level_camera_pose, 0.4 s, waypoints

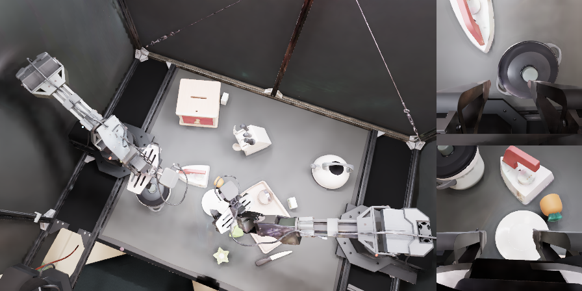R 6 973 99, -55 75 37, 74 23 64, 56. L -204 917 189, 12 99 -4, -37 0 -93, 47. Camera 1064, 1 95 30, 100 -1 0
R502743275445575537574523564056 L449729297512599496463500407047

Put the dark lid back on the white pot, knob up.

R502743275445574537574523563056 L457723308513599495465500406048
